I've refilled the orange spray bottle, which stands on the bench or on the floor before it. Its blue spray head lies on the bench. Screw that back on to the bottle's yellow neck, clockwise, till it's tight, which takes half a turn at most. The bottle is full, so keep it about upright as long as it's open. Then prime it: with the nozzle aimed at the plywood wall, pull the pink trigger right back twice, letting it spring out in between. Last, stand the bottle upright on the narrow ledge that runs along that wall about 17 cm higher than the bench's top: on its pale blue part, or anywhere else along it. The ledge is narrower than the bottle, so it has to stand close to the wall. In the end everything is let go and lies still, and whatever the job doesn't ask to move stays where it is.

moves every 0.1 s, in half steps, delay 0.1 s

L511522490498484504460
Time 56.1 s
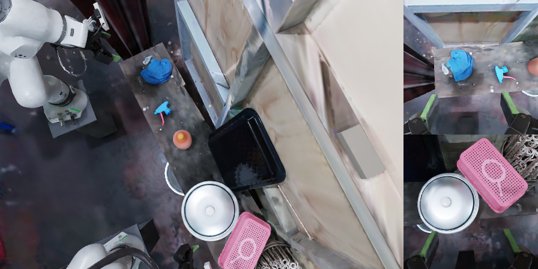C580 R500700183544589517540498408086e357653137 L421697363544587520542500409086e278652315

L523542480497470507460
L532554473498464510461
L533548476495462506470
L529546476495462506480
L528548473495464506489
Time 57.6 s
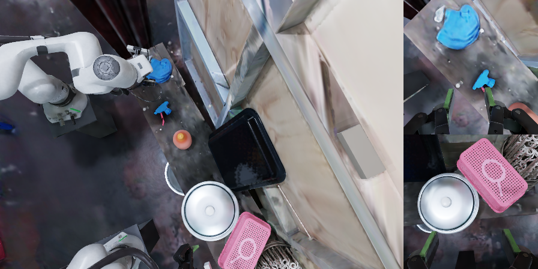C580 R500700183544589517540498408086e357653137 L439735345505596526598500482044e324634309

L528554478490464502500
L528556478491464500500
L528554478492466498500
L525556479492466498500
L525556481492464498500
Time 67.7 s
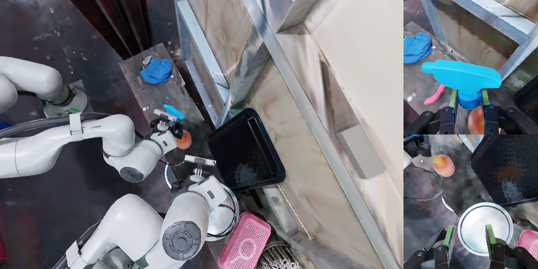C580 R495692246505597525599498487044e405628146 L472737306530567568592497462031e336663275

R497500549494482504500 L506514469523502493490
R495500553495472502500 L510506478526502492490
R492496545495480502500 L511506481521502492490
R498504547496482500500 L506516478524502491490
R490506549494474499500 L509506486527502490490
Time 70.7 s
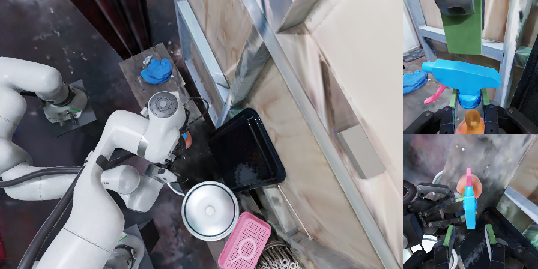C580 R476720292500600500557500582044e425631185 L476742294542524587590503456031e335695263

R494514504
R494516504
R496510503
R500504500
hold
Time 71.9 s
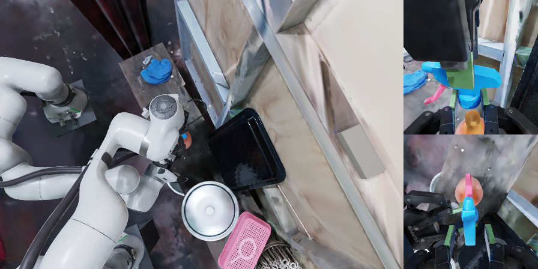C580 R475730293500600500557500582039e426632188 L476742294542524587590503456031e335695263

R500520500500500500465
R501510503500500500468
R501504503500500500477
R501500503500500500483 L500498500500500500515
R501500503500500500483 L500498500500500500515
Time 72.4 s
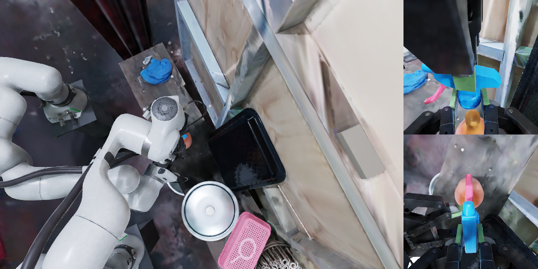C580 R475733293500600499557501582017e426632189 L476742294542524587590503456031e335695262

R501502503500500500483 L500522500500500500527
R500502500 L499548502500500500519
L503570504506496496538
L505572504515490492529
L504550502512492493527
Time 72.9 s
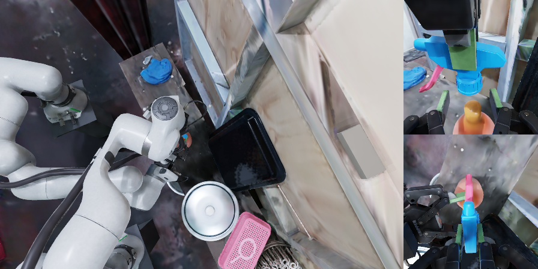C580 R475733293500600499557501582017e426632189 L476751295541521589590503457062e337699262

R501508498 L503544499510492494520
R499514497 L499536502509492495511e531520504
R501516498 L500544500511492494500e541522506
R500514500 L506542501511494494500
R501512498 L504526502509492495500
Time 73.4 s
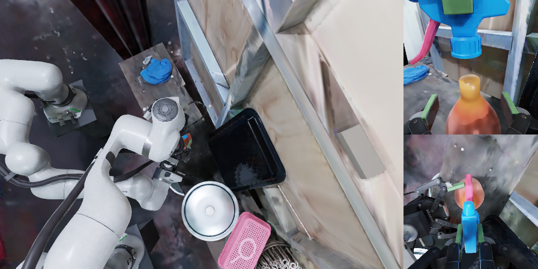C580 R475735293500600499557501582017e427632189 L476763295536510593593502464086e345710263

R501512498 L498522499509494495500
R500510500 L499522497509496495500e532504508
R500506500 L499514502505496498500e531486506
R500508500 L502510501501496498500
R501510498 L502510501501496498500
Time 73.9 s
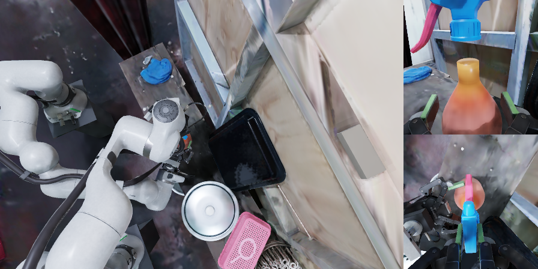C580 R475737292500600499557501582017e427633190 L477768295532503595595501468086e351713264

R503512499 L496518500
R501510498 L496520498505498498500e520500505
R500506500 L499510502503498499460e523484507
L503502504500498500460
L501500503498500499460
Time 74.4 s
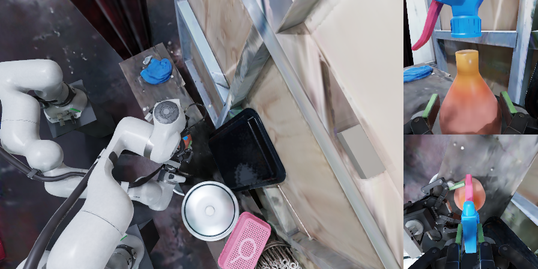C580 R475739292500600499557501582017e427633190 L477770295531501595595501469078e355713265

L496502500501500498462
L496500500503500499462
L498500504502500501463
hold
hold
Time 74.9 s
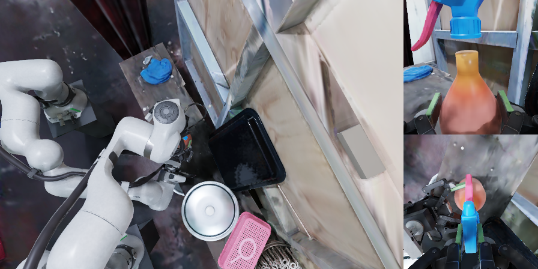C580 R475739292500600499557501582017e427633190 L477770295531500595595501469078e356712265

hold
hold
R502508501
R503520499
R502524501
R500524500
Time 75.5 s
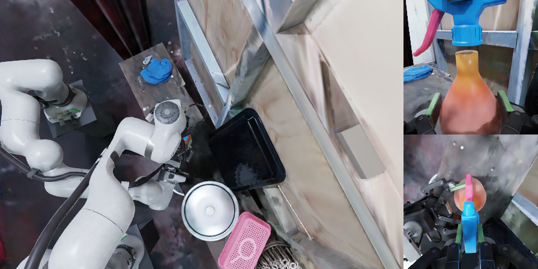C580 R475742292500600499557501582017e428633191 L476770295531500595595501469078e355712265

R500522500
R500526500
R503524499
R501520498
R501526498
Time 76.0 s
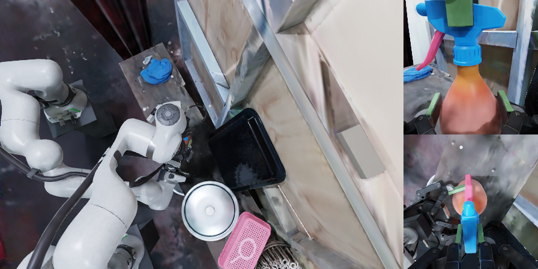C580 R475746292500600500557500582017e428634192 L477770295531500595595501469077e355712265

R501526498500542500490
R502522496500582500490
R500518496498600499490
R499514493497602501490
R500512496497564501490
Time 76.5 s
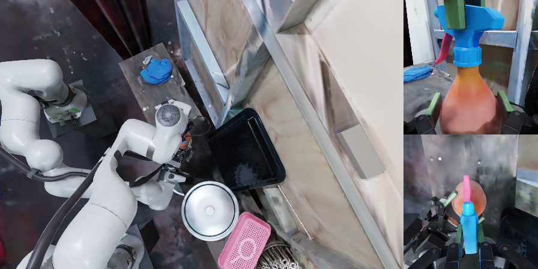C580 R475747293500600501593500536017e428634193 L477770295531500595595501469077e355712265

R499512497498562499490
R499512497498588499490
R499512497498590499490
R499516497500578500490
R499518497500576500490
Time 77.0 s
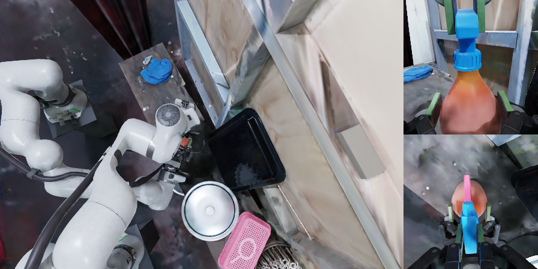C580 R475748292500600500594500465017e428634193 L476770295531500595595501469077e355712265

R499514497500578500490
R500512496497576501490
R500512496497576501490
R500510496497576501490
R500510496497576501490
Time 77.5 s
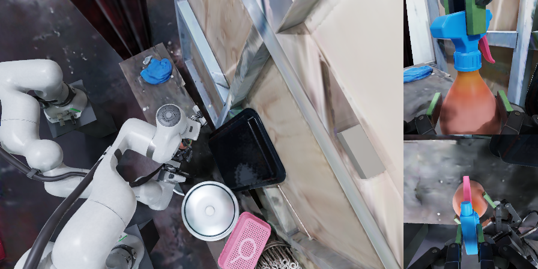C580 R475748293500600501547501412017e427635194 L476770295531500595595501469077e355712265

R500506496497576501490
R500500500500500500490 L497506501
R500500500500500500490 L496508503497498501466
R501500498501518503490 L498506504497498501466
R504500497500512500490 L499508502497500501467
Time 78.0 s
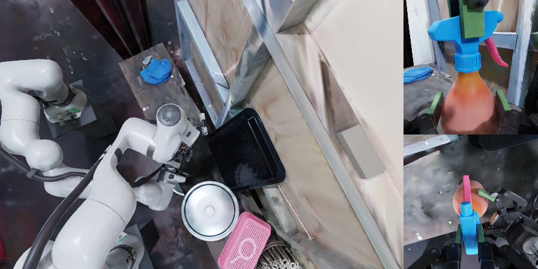C580 R476748293500600501517501401018e427635194 L477770295531499595595501469073e355712265

L499508502
L499508502
R501500498498492499490 L499508502498500499514
R501500498496484498490 L499508502498500499513
R501492498496488500490 L493504481500500500513
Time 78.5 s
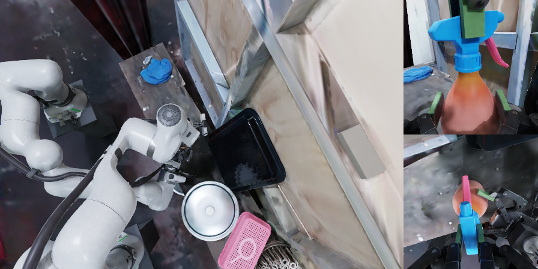C580 R476748293500600501519501402018e427635194 L476770295531500595595500469076e356712265

R501486498 L488496459499500502507e508488502
R494482513500494500490 L485482447497498501500e514480504
R485480526502490501490 L487478452493494501500
R472484545500488500490 L494470480490492502500
R470490559500486500490 L491464496490490502500
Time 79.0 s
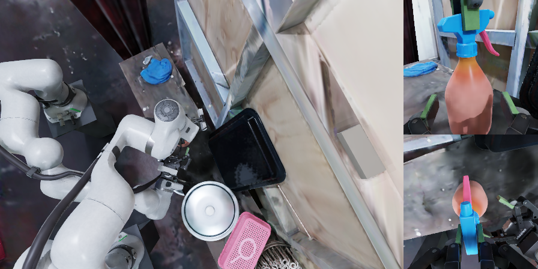C580 R473745297500600500528500404017e427636197 L472767286528504596596500472086e357708266

R466494568500488500490 L493464514490490502500
R467496566497490501490 L499468526492490503500
R475494548497492501490 L502482525495492502500
R476496551500492500490 L503482526493492501500
R472496555500490500490 L502478525493490501500
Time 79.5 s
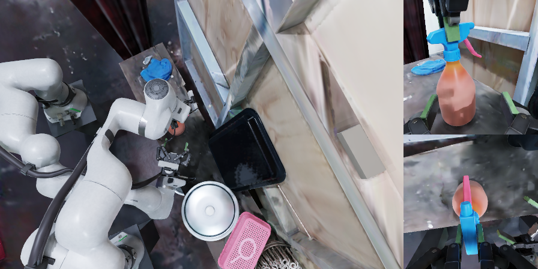C580 R466745312500600500536500407017e427641206 L471761291519512598598501481086e359701267

R474496550500492500490 L502480525496490500500
R476500546498492499490 L502484528496488500500
R480502542500490500490 L501484531494484499500
R476504542500486500490 L499480539491478500500
R482506534500486500490 L502482538491478500500
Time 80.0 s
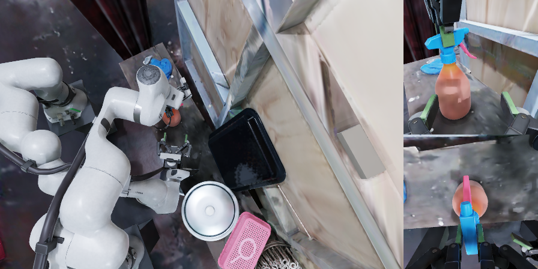C580 R460747323500600500544500410017e427646212 L470758299506517598600500494086e363698268

R495506515498492499490 L500488538494478499500
R497504507 L497490534496476500500
R496502503 L497490534496474500500
R497502501 L502492534496472500500
R497504501500500500525 L501494531496472498500
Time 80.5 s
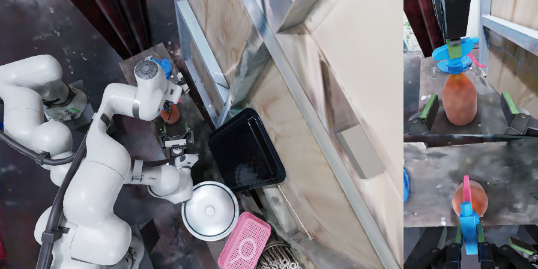C580 R459748326500600499548499412017e427649215 L469755310481523595598501519086e375698275

R497504501500500500525 L498492528496470498500e556530535
R497478501500500500533 L499492526496468498500
R496450503500500500524 L502492525498468499500
R496454498499500502515 L504494515499480497500
R497464496499500502506 L506496507499492497500
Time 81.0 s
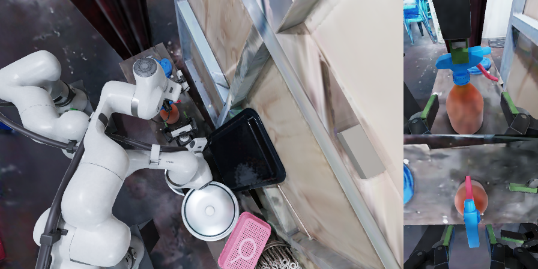C580 R459743327500600500548499412048e427648215 L467755317458526587590501543086e387704284

R498474499 L499494497501498498500
R497464501 L497494501
R495466497 L504496511501496498500
R496478498 L506498507
R496482500 L504496502
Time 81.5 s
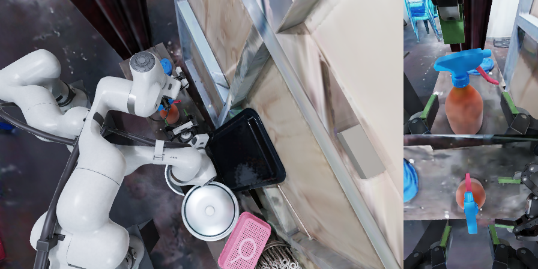C580 R459735326500600500548500412050e427647213 L467754318455526585588501547086e391705287

R496482498 L502496501502498501500
R496482498 L501496503e510500511
R496484498 L505496504
R496484498 L505494504499498497500
R496488498 L502494501
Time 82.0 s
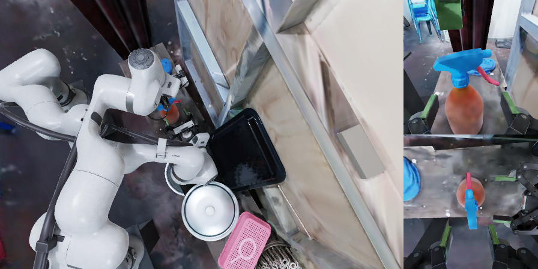C580 R459732327500600500548500412050e427646213 L467754319453526584588502548086e392705289

R496494498 L502496501
L504498502
L504498502
L504498502
hold
hold
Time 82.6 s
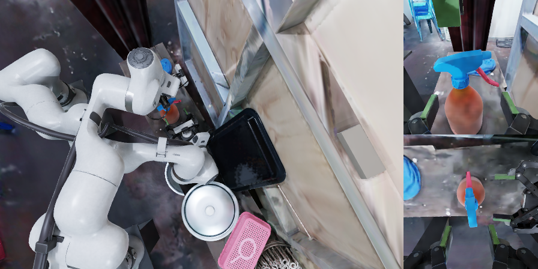C580 R458731326500600500548500412050e427646212 L467754319453527584587501549086e393705289

hold
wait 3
R500470500 L492504516502498501500
R500440500 L486508531502494501500
R500426500 L482510538500492500500
R500432500 L484508530499494497500
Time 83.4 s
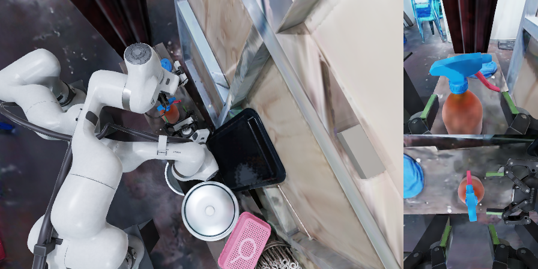C580 R458722326500600500548500412050e427645212 L466755323450525583586501551086e392704288

R501438503 L484506525499496497500
R502436501 L484508525500496500500
R502434501 L484506524
R501436503 L485502522
R500438504 L485500517
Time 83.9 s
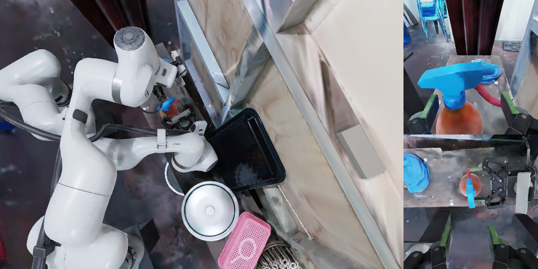C580 R458705326500600500548500412050e427645211 L462756330447525581584500555086e390700286

R501444503 L487500514
R501454503 L493502510
R503460504 L496502509
R501468503 L495498506
R503474504 L496498505
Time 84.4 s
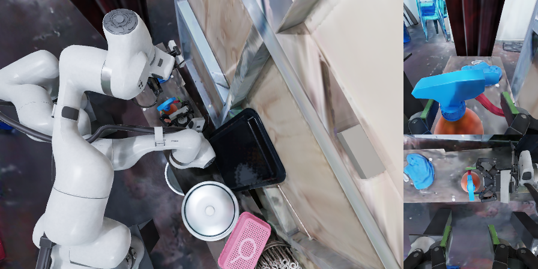C580 R458692326499600500548500412050e428648214 L460756333447525581584500555086e387698284

R501482503 L496500503
R501492503 L498500495500502500484
L499498488500502500484
L500498491500500500487
L495498491498498499466
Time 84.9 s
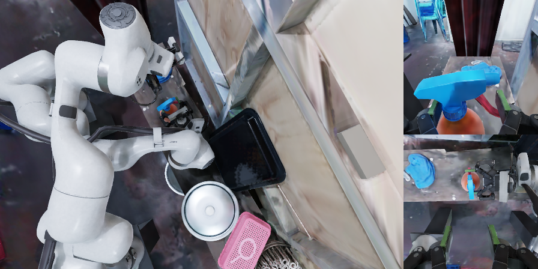C580 R458688326499600499548500412050e428650216 L460756332448525582584500554072e386697284

L493500492497498501471
L491500487498500499472e489504490
L494502490500502500481e490506489
L497502496500502500488
L498502499499500502488
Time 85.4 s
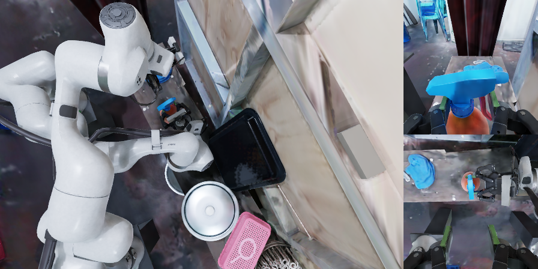C580 R458688327500600499548500412050e428650216 L459755330448525581584499554052e385698283

L500502500497500501488
hold
hold
hold
hold
R516500476 L504502506500502500518
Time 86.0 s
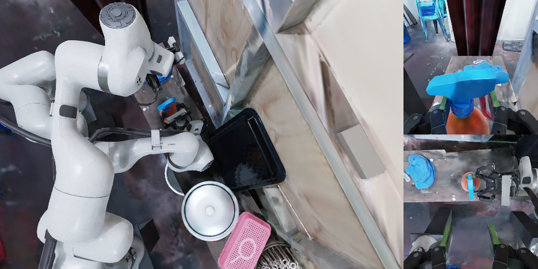C580 R458689327500600499548500412050e428649215 L459755330448526581584500554052e385697282

R530500455 L510502516500506500518
R539498436 L509504519500506500533
R533500438 L502506519500504500525
R528504445 L499504511500500500517
R533504445 L500498504500500500508
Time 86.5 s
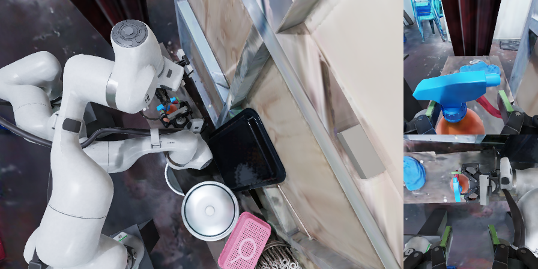C580 R466688315500600499548499412050e428641205 L460757333450526583586501552082e384697282

R533500443 L502496501
R532500442 L502496501
R531502444 L502496496503500499484
R533502443 L502494490503500499485
R533502443 L499494484503500499460
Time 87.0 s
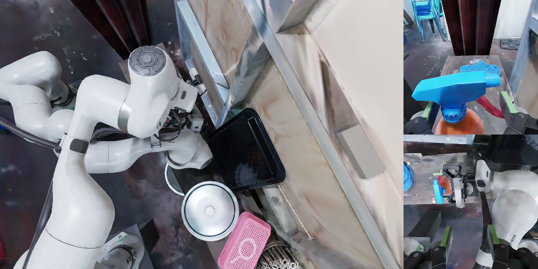C580 R475688301500600499548499412050e427634193 L460756333450526583586501552079e384696282

R533502443 L493494481502500501466
R531502444 L493496488500500500470
R531502444 L496498494500500500476
R532502442 L500498500501500498485
R533502443 L501498503501500498487
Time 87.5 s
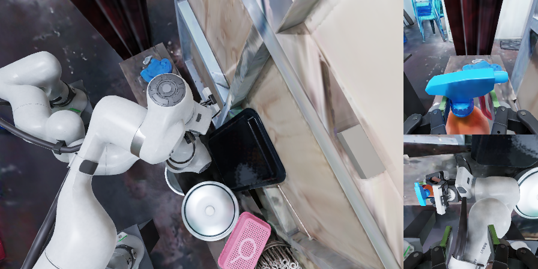C580 R484688287500600499548499412050e426631184 L458756329450526583586501551053e383696281

R533500443 L501498503500500500487
R533500443 L501498503500500500487
R532502442
R533502443
R533502443 L506500510500500500517
